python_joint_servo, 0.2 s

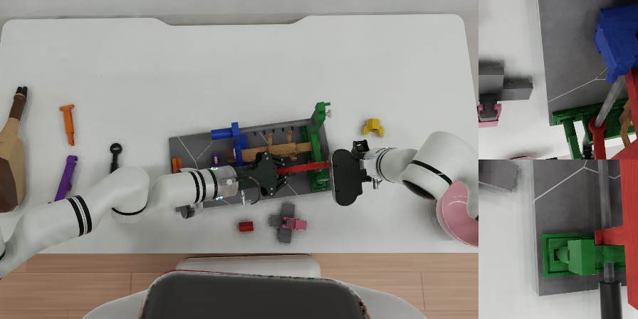R joints 26 85 -137 -94 38 62 -41, 318 -242 49, 26 3 -97, 96 11 26, 0. L joints -34 -102 157 72 17 12 -223, 286 -84 115, 21 -84 -49, 97 12 21, 12. Camera 145 3 861, 22 1 -98, -2 -100 -2
right.servo_j([0.450, 1.491, -2.388, -1.648, 0.669, 1.089, -0.709])
right.gripper.move(0.000)
left.servo_j([-0.594, -1.782, 2.747, 1.255, 0.290, 0.208, -3.892])
left.gripper.move(0.012)

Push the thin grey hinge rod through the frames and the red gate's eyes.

right.servo_j([0.459, 1.511, -2.393, -1.654, 0.656, 1.100, -0.696])
left.gripper.move(0.006)
